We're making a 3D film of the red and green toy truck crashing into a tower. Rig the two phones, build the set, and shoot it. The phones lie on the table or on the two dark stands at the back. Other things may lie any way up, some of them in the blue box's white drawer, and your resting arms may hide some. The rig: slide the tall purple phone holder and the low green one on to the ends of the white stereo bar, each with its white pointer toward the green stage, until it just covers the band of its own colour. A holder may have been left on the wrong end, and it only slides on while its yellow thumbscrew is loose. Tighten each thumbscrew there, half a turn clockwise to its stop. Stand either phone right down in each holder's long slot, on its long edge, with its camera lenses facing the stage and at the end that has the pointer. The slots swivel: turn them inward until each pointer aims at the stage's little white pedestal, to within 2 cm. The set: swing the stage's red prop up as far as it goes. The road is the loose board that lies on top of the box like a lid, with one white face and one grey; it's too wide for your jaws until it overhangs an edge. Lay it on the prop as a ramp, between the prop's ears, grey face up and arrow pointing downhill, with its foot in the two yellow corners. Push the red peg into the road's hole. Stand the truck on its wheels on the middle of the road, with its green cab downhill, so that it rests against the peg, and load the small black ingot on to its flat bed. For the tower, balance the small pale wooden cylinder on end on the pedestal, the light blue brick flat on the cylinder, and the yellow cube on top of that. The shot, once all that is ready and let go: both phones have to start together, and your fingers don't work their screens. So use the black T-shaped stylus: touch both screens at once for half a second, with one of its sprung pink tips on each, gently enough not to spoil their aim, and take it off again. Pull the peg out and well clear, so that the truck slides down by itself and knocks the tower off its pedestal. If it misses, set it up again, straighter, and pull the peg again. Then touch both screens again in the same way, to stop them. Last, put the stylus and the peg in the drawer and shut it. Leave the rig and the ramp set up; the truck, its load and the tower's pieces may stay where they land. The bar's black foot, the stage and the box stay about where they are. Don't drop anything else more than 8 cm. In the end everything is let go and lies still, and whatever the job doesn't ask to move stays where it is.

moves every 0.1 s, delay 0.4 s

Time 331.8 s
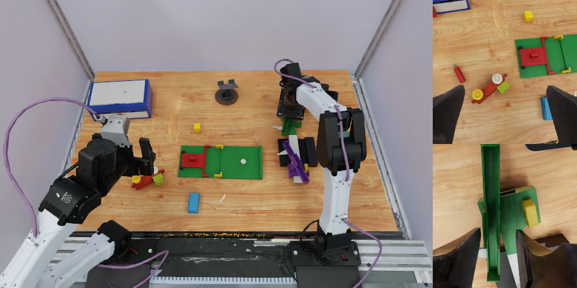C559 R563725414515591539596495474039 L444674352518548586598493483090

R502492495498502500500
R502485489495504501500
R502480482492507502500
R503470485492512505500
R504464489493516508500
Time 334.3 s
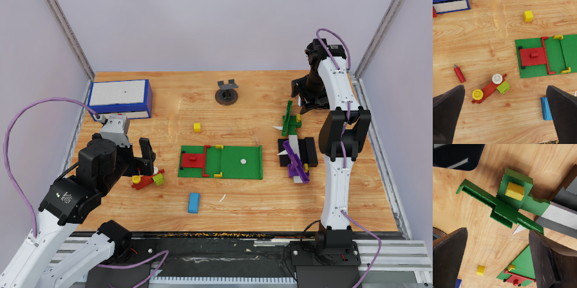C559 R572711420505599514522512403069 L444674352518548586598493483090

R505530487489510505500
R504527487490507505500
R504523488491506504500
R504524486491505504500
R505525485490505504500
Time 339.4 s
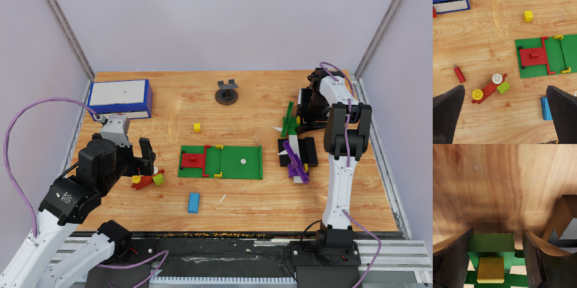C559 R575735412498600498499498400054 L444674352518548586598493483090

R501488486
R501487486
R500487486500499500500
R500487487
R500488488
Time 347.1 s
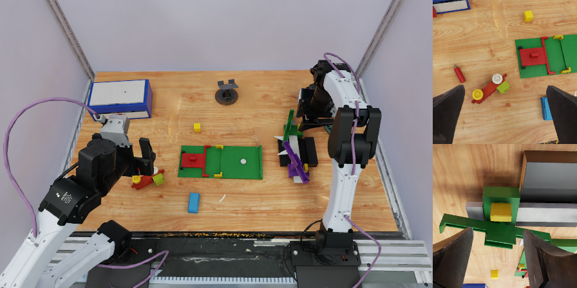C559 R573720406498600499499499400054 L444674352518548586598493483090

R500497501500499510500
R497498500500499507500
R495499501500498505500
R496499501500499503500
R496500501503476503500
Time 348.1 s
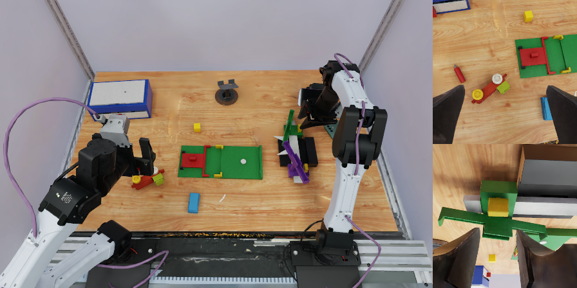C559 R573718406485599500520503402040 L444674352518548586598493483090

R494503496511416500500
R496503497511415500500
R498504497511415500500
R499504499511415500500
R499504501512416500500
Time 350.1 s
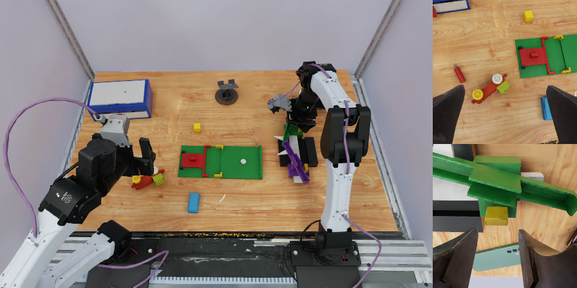C559 R576724402486599498503503600045 L444674352518548586598493483090

R494500504503498501500
R494500504503498501500
R494499504503498501500
R494498505503498501500
R494498505503498501500
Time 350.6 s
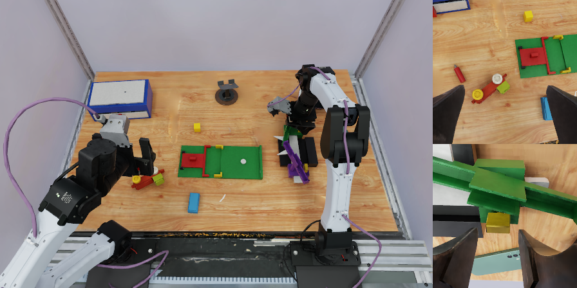C559 R576726402486599498503503600045 L444674352518548586598493483090

R494498504503498501500
R495498503
R497497501
R499495502
R499495501
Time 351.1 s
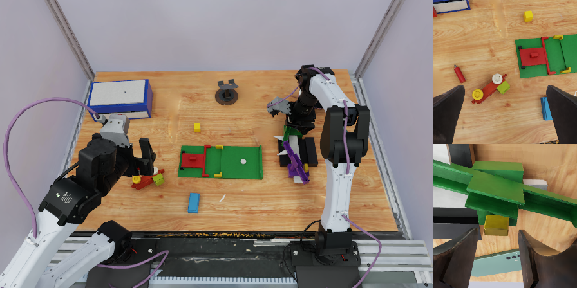C559 R575727403486599499502502600045 L444674352518548586598493483090

R499497500
hold
hold
hold
R500501499499500501471
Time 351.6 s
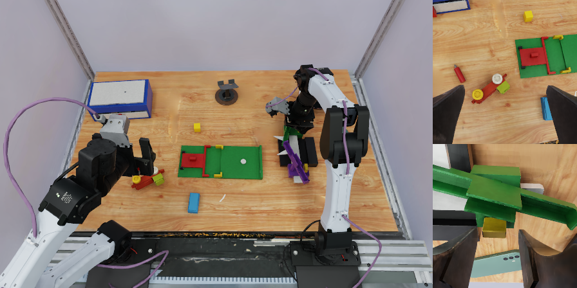C559 R574726403486599500501500600045 L444674352518548586598493483090

R500501500499500501471
R500501500499500500479
R501501500499500500493
R501501500500500500493
R500501501500500500493
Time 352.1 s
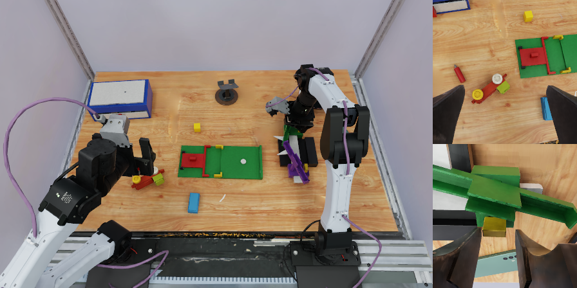C559 R574726403485599500500500600024 L444674352518548586598493483090

R500501501497521500490
R500501500493542501490
R500500501490560501490
R500501501489570501490
R500501500488575501490
R499501500488578501490
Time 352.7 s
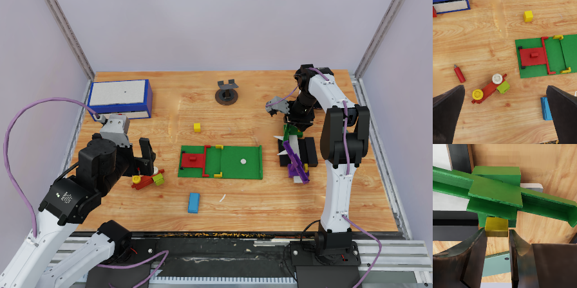C559 R574726403486599501511501599024 L444674352518548586598493483090

R499501500487579501490
R499501500487580502490
R499501501487580502490
R499501501487581502490
R499501502487581502490
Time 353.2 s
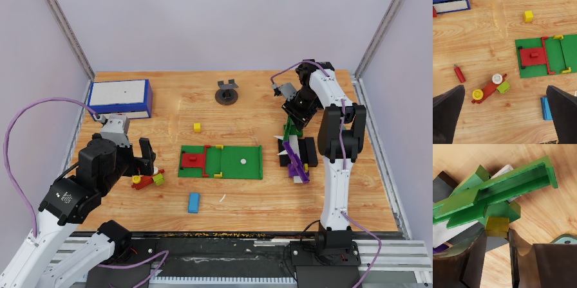C559 R573726403486599499584512552025 L444674352518548586598493483090

R499501502487581502490
R499501502487581502490
R499501501487581502490
R499501501487580500490
R500501502487579500490
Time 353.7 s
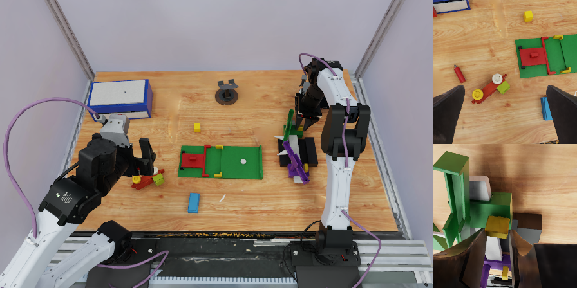C559 R572726404486599499595514474025 L444674352518548586598493483090

R501501502488568500490
R502501501490556499490
R503501501491546499490
R503501501492541499490
R503501501495530499490
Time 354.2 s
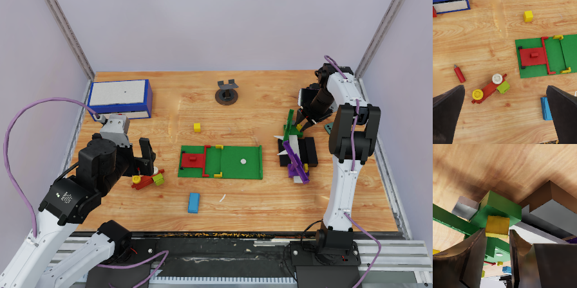C559 R572726405483598500532505406025 L444674352518548586598493483090

R503501500496520499490
R503501501498512499490
R503501501499509499490
R503501500499507498490
R503501500499507499490
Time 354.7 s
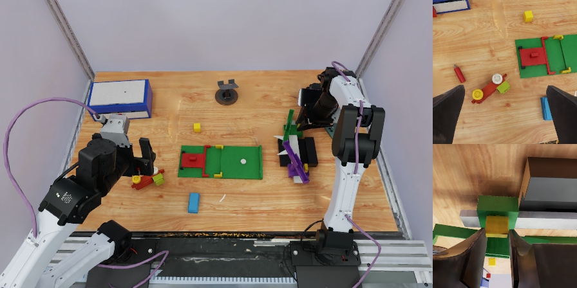C559 R573726405482598499498499400024 L444674352518548586598493483090

R503501500499506499490
R502501500499505499490
R502501500499504499490
R502501500499503499490
R502501500
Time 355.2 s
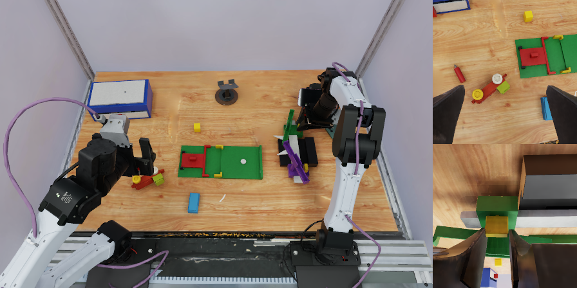C559 R573726405482598499494498400024 L444674352518548586598493483090

R502501500
hold
R501501500499501499520
R501501500500500499520
R501501499500498499517
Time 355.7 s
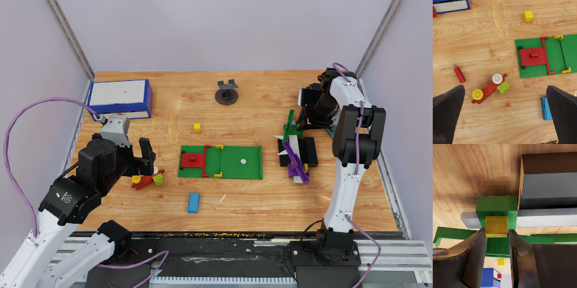C559 R573726405482598499492498400024 L444674352518548586598493483090

R501500499501495499500
R501500498501494499500
R501500499501494499500
R501500499501495500500
R500495494498496500500
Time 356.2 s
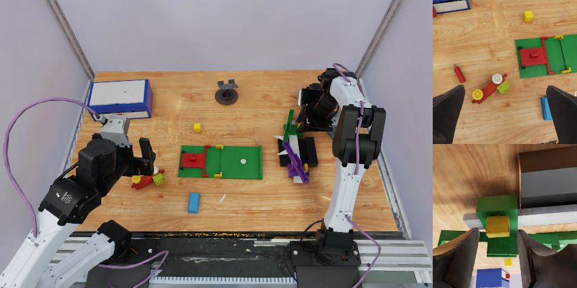C559 R573726406482598499486496401043 L444674352518548586598493483090

R499490490496498501500
R498481492497499500500
R499472495
R500467503501500500500
R501465507504500500500
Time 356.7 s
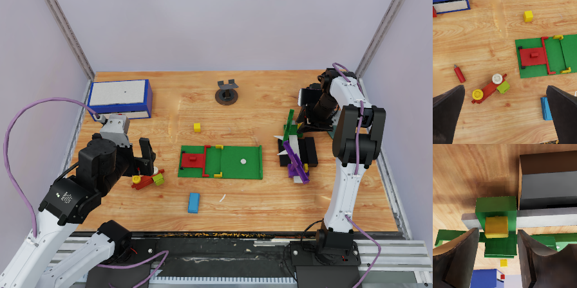C559 R573726405483598498491496401043 L444674352518548586598493483090

R500475504
R499483499
R499488498
R499490498
R500490499
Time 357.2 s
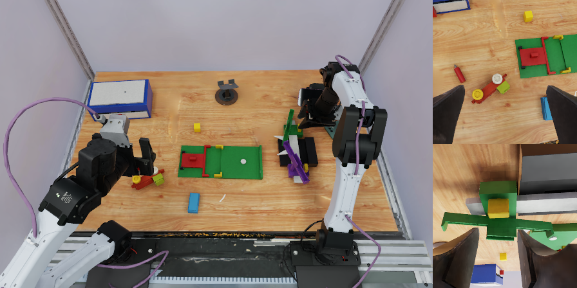C559 R573718406483599499491498400043 L444674352518548586598493483090

R499490500
R499490500
R499492501
R500495500
hold
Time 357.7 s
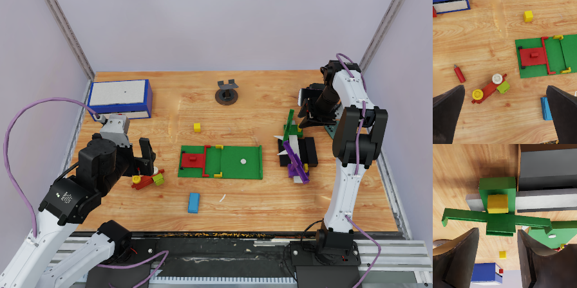C559 R573718405483599498491497400043 L444674352518548586598493483090

hold
R499502501
R499502501
R499502501
R500502501
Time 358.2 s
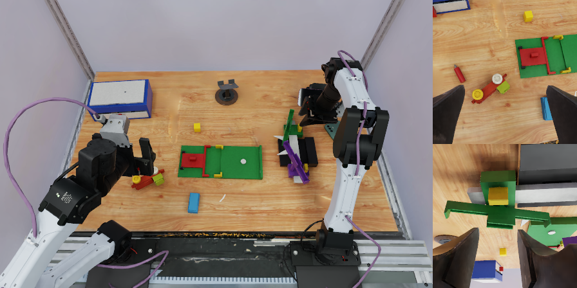C559 R573715405483599500491498400043 L444674352518548586598493483090

hold
R500502501
hold
R500502501
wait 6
R508496512506502495500
R516489524513504490500
R516489523512504491500
R521484529517505488540
R524477532521505486540
R528475535524506483536
R530476534525507482509
R531482532525508482506
R532487533524508482500
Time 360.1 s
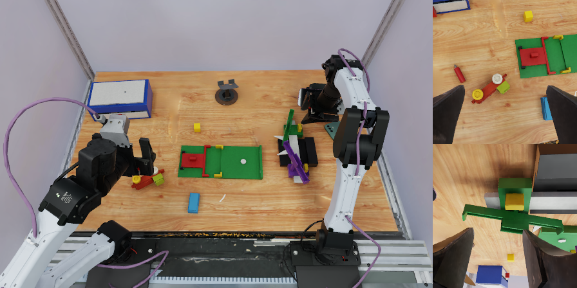C559 R577713413493599514489513402083 L444674352518548586598493483090

R532488535525508482500
R532485536526508482500
R526484529521507485500
R524488524519506487500
R521492519516506488500
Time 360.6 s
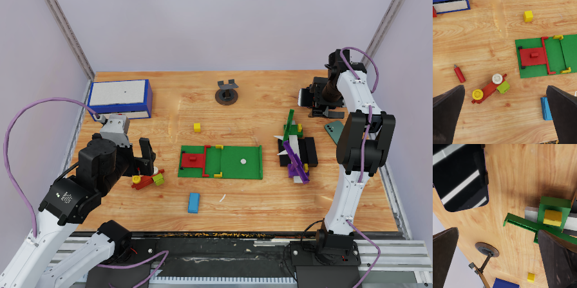C559 R586710422511592537487538408090 L444674352518548586598493483090

R519497512513505490500
R516497509510505491500
R513495507509504493500
R511494505507503494500
R509496502506503494500
